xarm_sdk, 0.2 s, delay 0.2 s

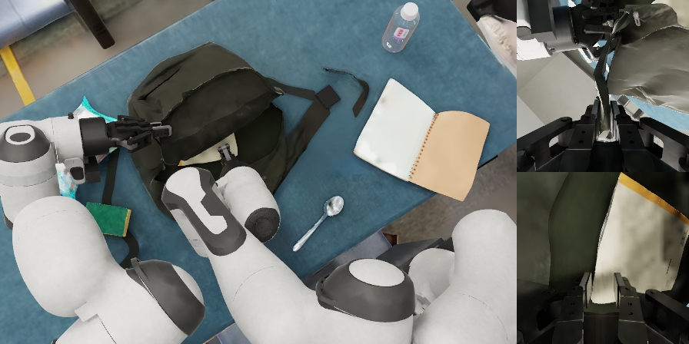R 501 4 34, 60 -9 -80, 79 -13 60, 25. L 591 96 197, -33 -88 -33, 74 -2 -68, 11. Camera 250 79 1181, 16 -10 -98, -55 -84 0
right.set_servo_cartesian([501.2, 4.3, 34.0, 142.9, -0.2, 80.9])
right.set_gripper_position(248)
left.set_servo_cartesian([590.8, 96.1, 197.1, -116.2, 41.1, 141.4])
left.set_gripper_position(110)

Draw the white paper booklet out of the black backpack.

right.set_servo_cartesian([501.8, 5.0, 32.0, 142.8, 0.1, 81.4])
right.set_gripper_position(249)
left.set_servo_cartesian([590.8, 96.3, 196.9, -116.2, 41.1, 141.3])
left.set_gripper_position(0)
